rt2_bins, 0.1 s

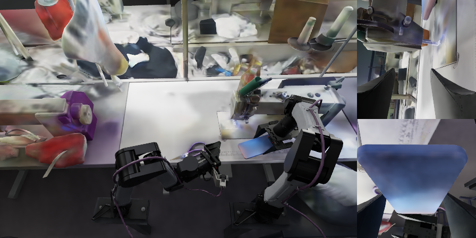R 257 -303 109, -6 21 -98, -94 -35 -1, 76. L 230 -116 119, 52 -85 -4, -18 -7 -98, 46. Camera -162 23 889, 57 4 -82, 4 -100 -2

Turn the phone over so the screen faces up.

0 128 128 129 128 127 128 90 127 123 125 130 124 124 122
